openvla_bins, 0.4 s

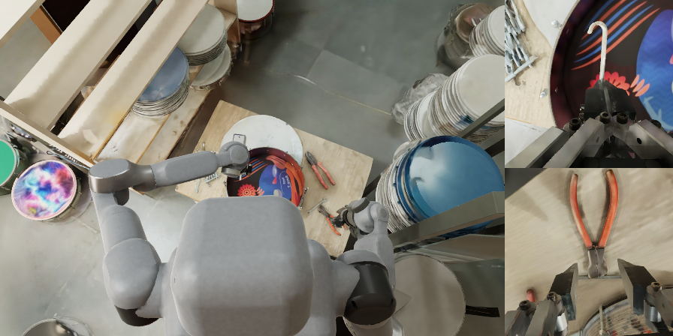R 316 185 1356, -16 11 98, -74 65 -19, 41. L -42 19 1354, 5 17 98, 99 13 -7, 3. Camera 1415, -2 -33 -95

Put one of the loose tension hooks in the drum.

126 130 141 128 127 127 121 143 133 146 127 133 140 0
